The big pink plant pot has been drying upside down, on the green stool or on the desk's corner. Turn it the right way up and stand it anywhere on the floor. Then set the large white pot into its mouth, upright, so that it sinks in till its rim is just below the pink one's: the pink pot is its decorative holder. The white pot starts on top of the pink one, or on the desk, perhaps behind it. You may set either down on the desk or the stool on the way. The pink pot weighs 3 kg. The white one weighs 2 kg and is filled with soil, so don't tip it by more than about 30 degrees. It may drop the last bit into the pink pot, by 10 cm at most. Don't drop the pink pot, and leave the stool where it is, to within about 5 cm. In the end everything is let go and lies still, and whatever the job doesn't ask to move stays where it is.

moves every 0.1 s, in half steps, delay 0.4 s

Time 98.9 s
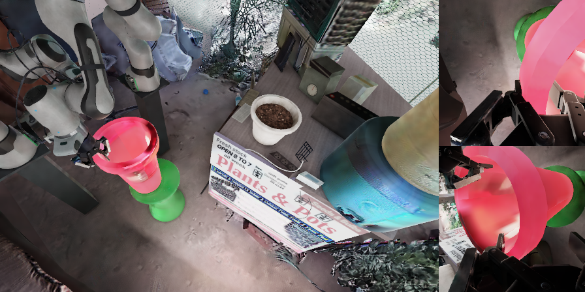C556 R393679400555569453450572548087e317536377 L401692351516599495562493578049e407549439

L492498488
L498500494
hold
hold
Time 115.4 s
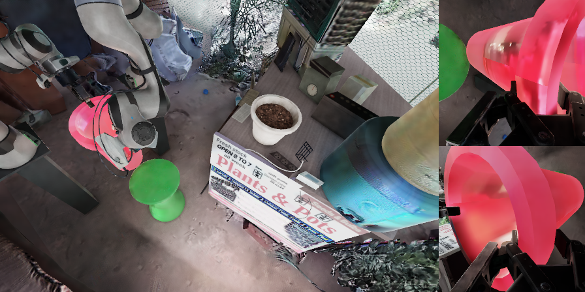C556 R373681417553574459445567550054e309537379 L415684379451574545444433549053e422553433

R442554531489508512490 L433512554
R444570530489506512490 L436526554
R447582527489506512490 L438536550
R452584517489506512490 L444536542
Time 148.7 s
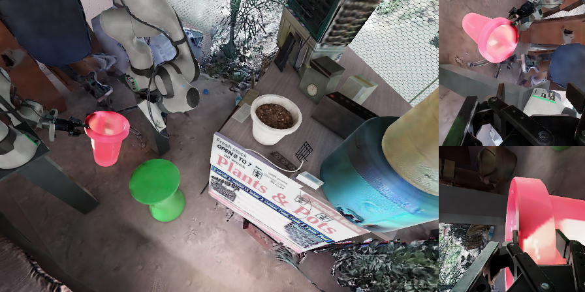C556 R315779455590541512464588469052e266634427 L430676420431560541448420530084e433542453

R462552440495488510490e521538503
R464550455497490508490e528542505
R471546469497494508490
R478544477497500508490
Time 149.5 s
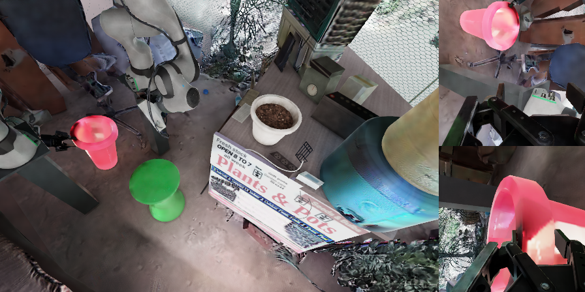C556 R302784435586542529471588462054e263638424 L430676420431560541448420530084e433542453

R494538500499506508490e562536523
R494540500499506508490e561540519
R493542495499506508490
R497540500499506508490
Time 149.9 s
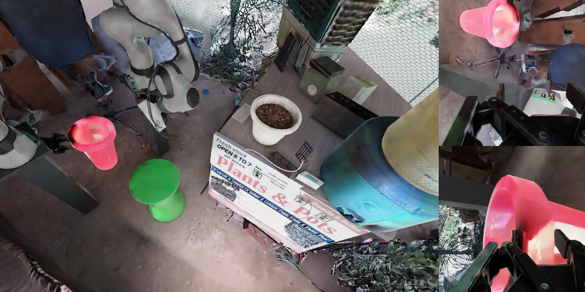C556 R299785432586542530471587460054e266641425 L430676420431560541448420530084e433542453

R501536504499506508490
R506534510501506507490e544528512
R508532512501506507490e543526513
R509532513501506507490
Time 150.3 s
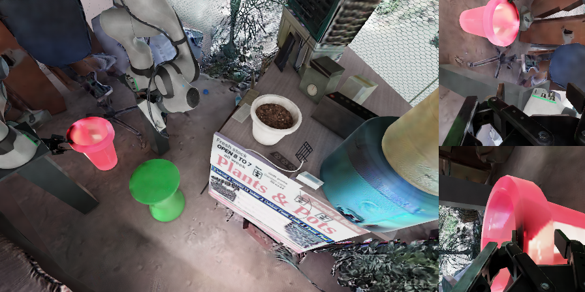C556 R297786430585542530471587460054e270643426 L430676420431560541448420530084e433542453

R510532515499506508490
R512532514499506508490
R512532514499506508490
R512532514499506508490
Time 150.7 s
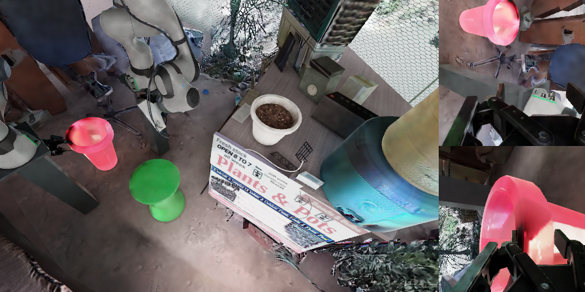C556 R296787429586542530471587460054e270644426 L430676420431560541448420530084e433542453

R512532514499506508490
R512532514499506508490
R512532514499506508490
R512532514499506508490
R512532514499506508490
R506530510501506507490
R501530507500504506490
R494528502500504506490
R492526499
R487524498498502504490e532530504
R487522498e531530502
R490516501500502500490
R500500500500500500460
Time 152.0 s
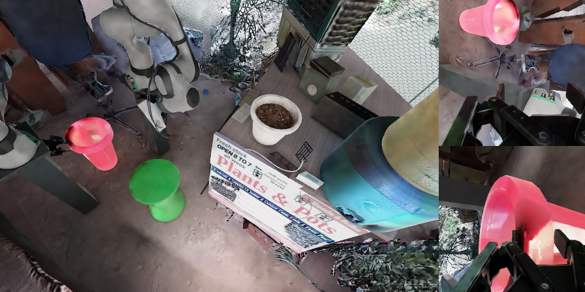C556 R295787429585542530471587460054e271645426 L430676420431560541448420530084e433542453

R500500500500500500460
R501504502498502501460
R503506503500502503464
R505508506498504504469
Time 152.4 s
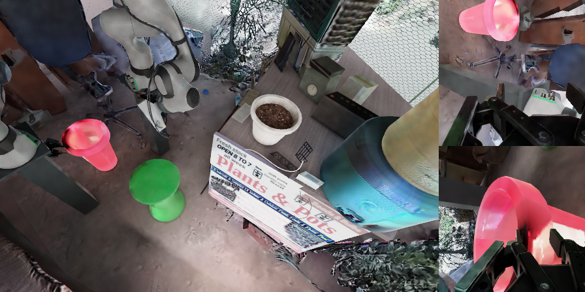C556 R291788424585544530471586458041e270646425 L430676420431560541448420530084e433542453

R505508509500504506474e512500508
R506510510498506507479e516500510
R509516513499508508487e522502513
R513518521501508510500
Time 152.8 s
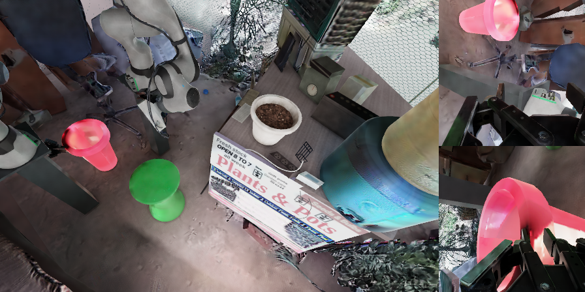C556 R290786423585541532474587457023e268646424 L430676420431560541448420530084e433542453

R511506522502506506500
R504500523503504503500
R503496521
R501496523
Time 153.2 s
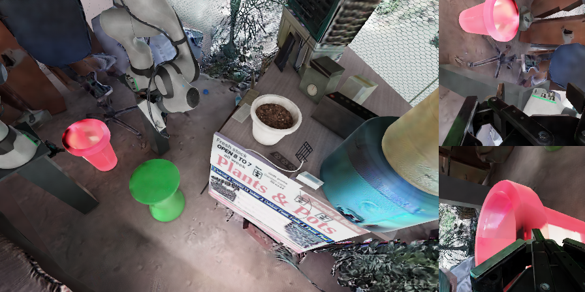C556 R290787421585543531473586456000e267646424 L430676420431560541448420530084e433542453

R501496523
R500496521
R500494518
R500494513
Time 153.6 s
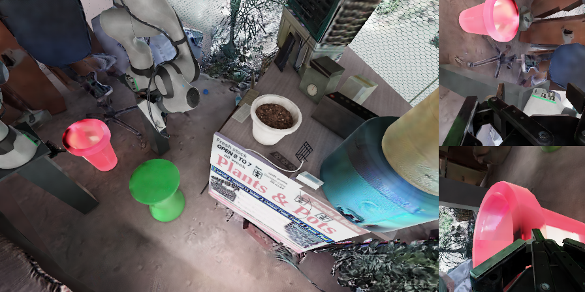C556 R291787421585544530471585456000e268646424 L430676420431560541448420530084e433542453

R501494510
R498494507
R498496507
R498496504
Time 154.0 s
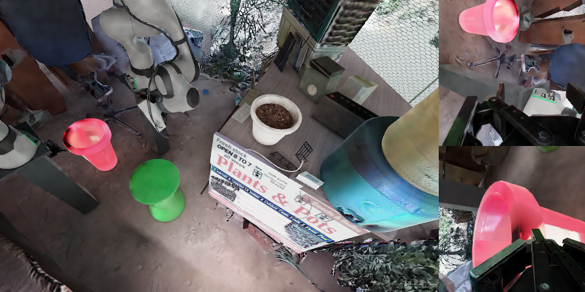C556 R291788422585545528470585457000e270646425 L430676420431560541448420530084e433542453

R498496504
R497498503
R497498503
R482490497503500500529 L508474509498500501500
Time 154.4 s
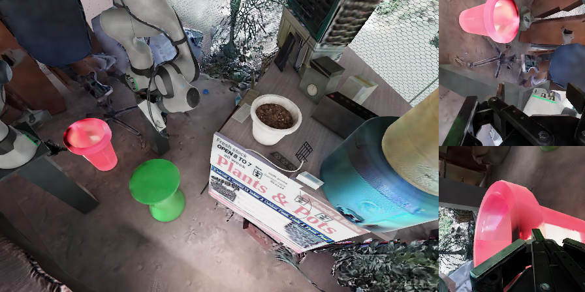C556 R291787423585544529470585457000e271646426 L430676420431560541448420530084e433542453

R467480492503500500529 L514446520496500501500
R468482490500500500529 L516446518
R466464487500500503530e505480512 L528440511479504494500
R467452483498500504517e513466521 L538440504465508490500
R471432475495502510529 L539442503458510488500
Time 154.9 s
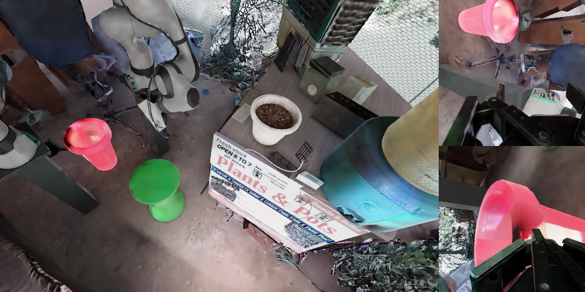C556 R290787423585544529470585457006e270645426 L430675420430559541449419529084e433542454

R477416467490504516518 L539446506458510488500
R484402466488506520517 L535452507458510488500
R491392468490506522523 L536458509460512487500
R493388467488506523518 L538464507461512486500
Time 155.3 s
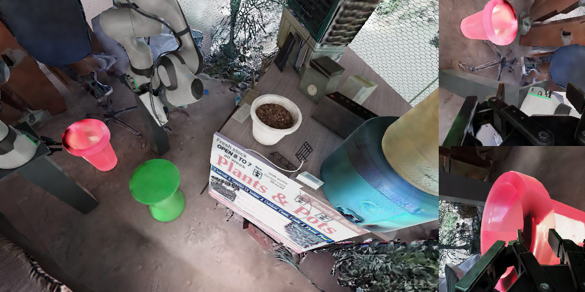C556 R285783425584543532472587459039e269644425 L433669419430561537449421534084e433540459

R491390465490504525518 L539466506464512486500
R494416465490504522508 L531476508473508486500
R493420464490504522511e557406527 L546472508469510485500
R493420464490504522512e558408522 L562468505463514481500
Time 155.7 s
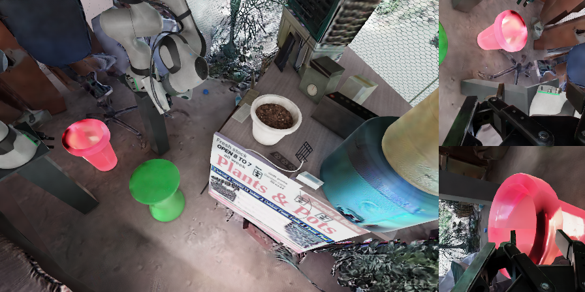C556 R281770424582548531467584457063e273632431 L439660417433570525449432553084e430536473

R491440465490504519511 L556474507469512485500
R494460468492504515500 L566472507467512483500
R496480474493504511500 L576472506464512483500
R495494473495504510500 L573476506467512483500
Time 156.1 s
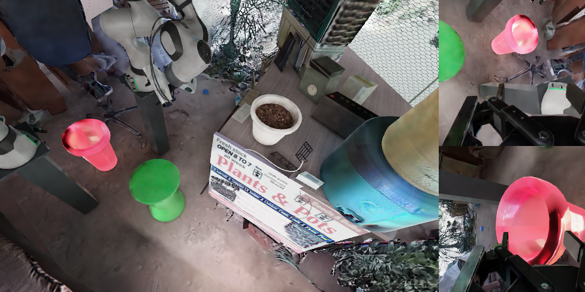C556 R279757423578555530461580454081e278618436 L445655415438576517448443564084e427535482

R492500472495504510500 L583478505468514480495
R492502472495504510500 L590478504468514480495
R492502475495504510500 L591478502469514479495
R494500481495504507500 L596480502469516479500
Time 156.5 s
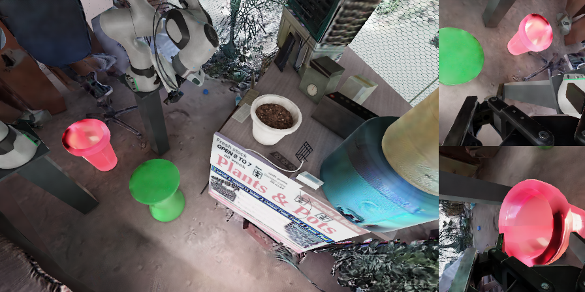C556 R279751422576558529458578453087e283611437 L454651414443582507449458575084e426535488

R497496490498504504500 L601482501471516478500
R499496496 L603482501471516478500
L606484501472516476500
L608486500475516477500
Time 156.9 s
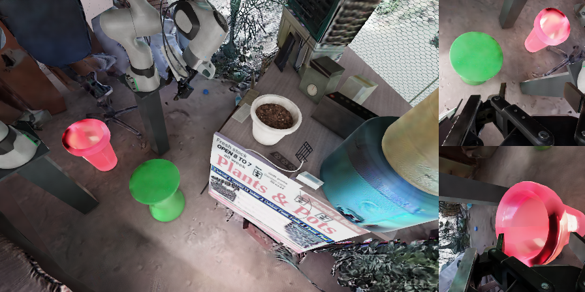C556 R279751420575560527456576452087e283610437 L466648414449586496450475583079e426535492

L609490499475516477500
L584496500484512482500
L584498497484512482500
L589500493483512480500
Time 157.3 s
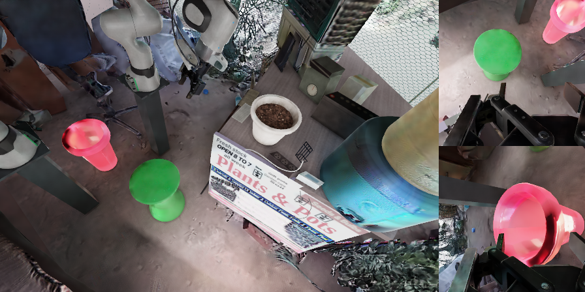C556 R278751419574562526454575452087e284610438 L480645413456588485454493589079e426535494

L602498490479512478500
L586500490481510484500
L590498492483510483495
L594498490483510483495
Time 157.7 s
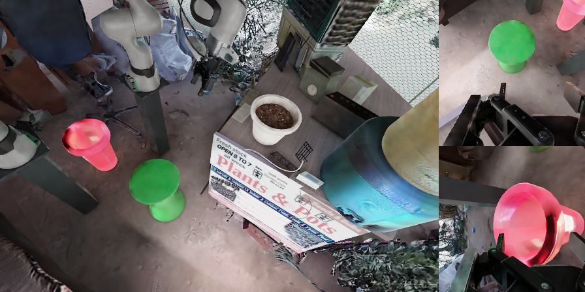C556 R278751419574562526454575452087e284609438 L492643414463590477460506591079e428535493

L606496489480512480495
L587498491486510483500
L590498492486510480500
L596496489485510479500
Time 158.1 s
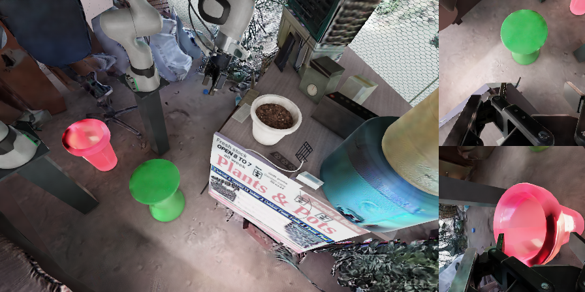C556 R278751419574562526454575452087e284609438 L504642413469590470466519592076e430536491

L606494489482510476500
L589496493486508480500
L592496497489508481500
L597492496487510479500
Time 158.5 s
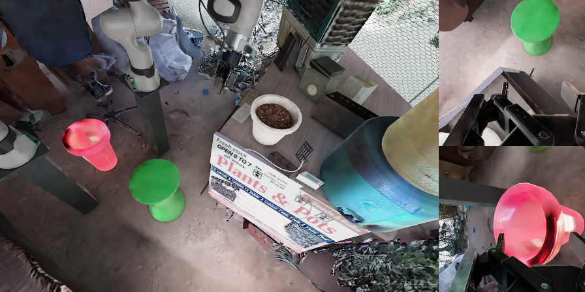C556 R278751419574562526454575452087e284609438 L516641413475589463472530591074e433536486

L608488497486510475500
L591492499490508479500
L594492499490508479500
L595490498489510478500
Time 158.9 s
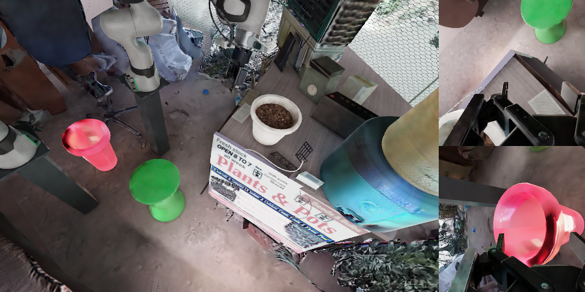C556 R278751419574562526454575452087e284609438 L528639412481588456479541589074e436536481

L605486500486512475500
L588490501490510479500
L587490510493508482495
L587488513495506485495
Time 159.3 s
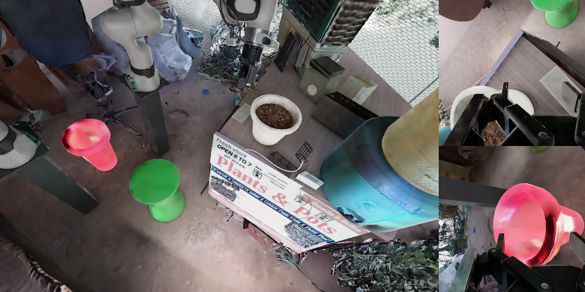C556 R278751419574562526454575452087e284609438 L540637412488585450487549586074e440538475

L590486516495506485495
L581488515497506487500
L571494516499506490500
L560498515500504494500
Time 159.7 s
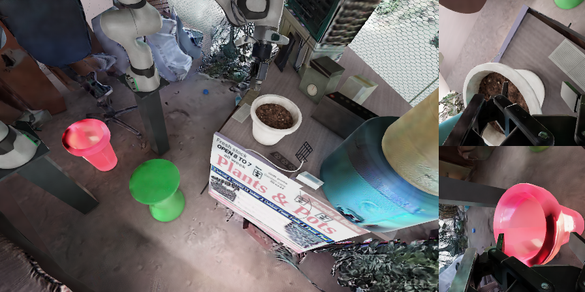C556 R278751419574562526454575453087e284609438 L552635412494583444495556583071e445540469

L550500513
L543500511
L536500509
L531498505
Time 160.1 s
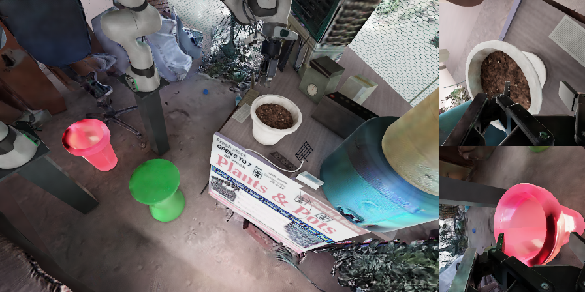C556 R278751419574561526454575453087e284609438 L562633415497581442500558581069e450543465

L529498504
L528498505
L528498505
L523500502
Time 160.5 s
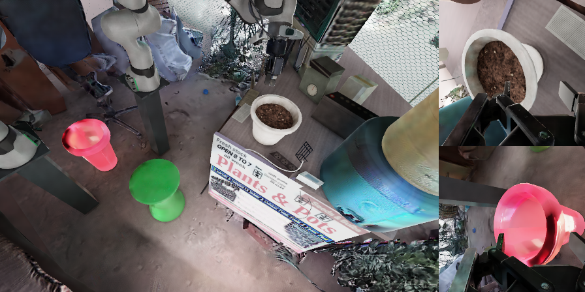C556 R278751419574561526454575453087e284609437 L567633418497581442500558582069e454546463

L517500499
L513500497
L510500494
L509500495
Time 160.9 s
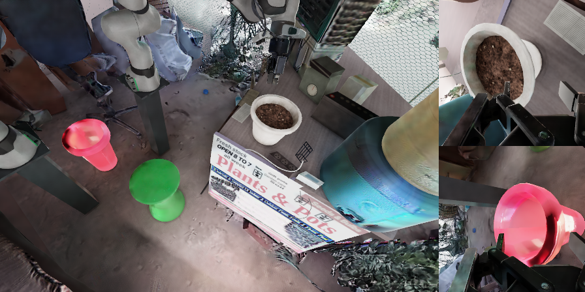C556 R278751419574561526454575453087e284609437 L570633419497582442500558582069e456547462

L506500498
hold
hold
hold
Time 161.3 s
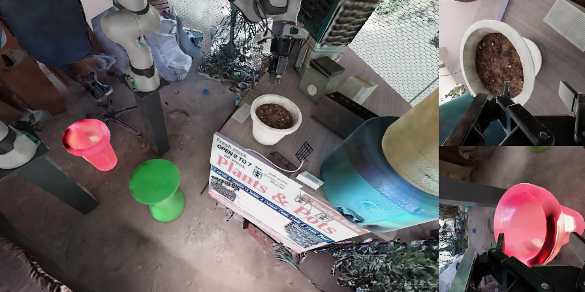C556 R278751419575561526454575453087e284610437 L571633419497582442501558582069e457548461

hold
hold
hold
hold
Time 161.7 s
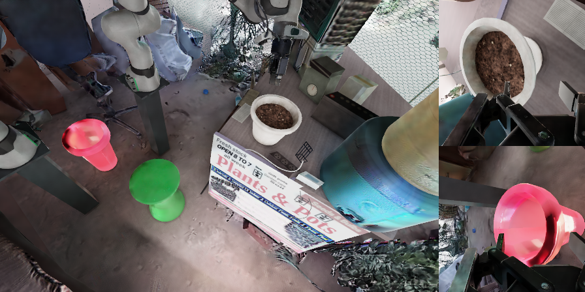C556 R278751419575561526454575453087e284610437 L572633419498582442502558582069e457548460

L499514490
L500530479
L501544470502500499493
L501556465502500499493
L504558465503498497491
L504554468
L502548472502498496494
L500542476
L500532482
